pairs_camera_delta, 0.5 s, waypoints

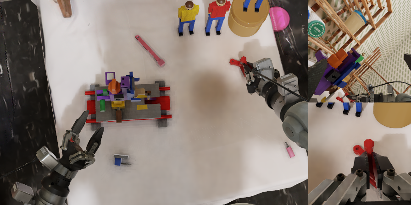R 252 -104 1374, -28 -49 83, 92 -38 9, 10. L -132 36 1129, 51 -86 -8, 41 33 -85, 100. Camera 1359, 0 -24 -97

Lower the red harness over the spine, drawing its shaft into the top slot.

R: position x=-1 y=-10 z=-38 rotation rx=+0.0 ry=+0.0 rz=+0.0 grip=-10 | L: position x=+0 y=+0 z=+0 rotation rx=-0.1 ry=+0.0 rz=+0.0 grip=-1
